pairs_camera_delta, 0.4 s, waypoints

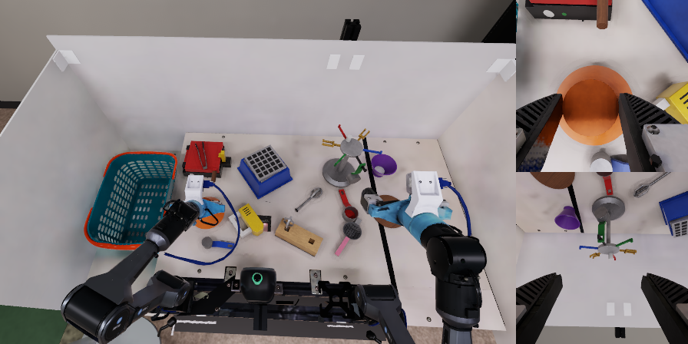R 329 55 659, 5 -33 94, -100 -3 4, 96. L -182 111 900, 3 1 100, 100 2 -3, 59. Camera 1077, -1 -50 -86

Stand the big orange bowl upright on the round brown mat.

L: position x=+45 y=+0 z=-42 rotation rx=-7.8 ry=+9.4 rz=-12.5 grip=-40
